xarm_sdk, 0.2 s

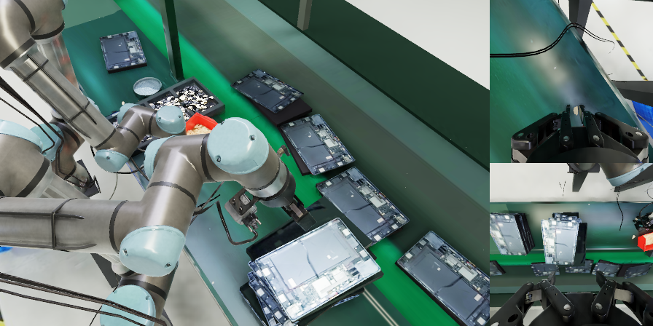R 375 -366 408, 45 1 -89, 0 100 1, 87. L 319 84 13, 0 0 -100, -82 57 0, 23. Camera 34 -684 1096, 36 52 -77, 83 -56 1
right.set_servo_cartesian([375.4, -365.7, 407.8, 179.4, 27.0, 179.9])
right.set_gripper_position(845)
left.set_servo_cartesian([319.5, 83.9, 12.7, -180.0, -0.2, -124.9])
left.set_gripper_position(226)

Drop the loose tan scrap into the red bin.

left.set_servo_cartesian([319.1, 84.5, 15.5, -180.1, -0.1, -125.0])
left.set_gripper_position(224)
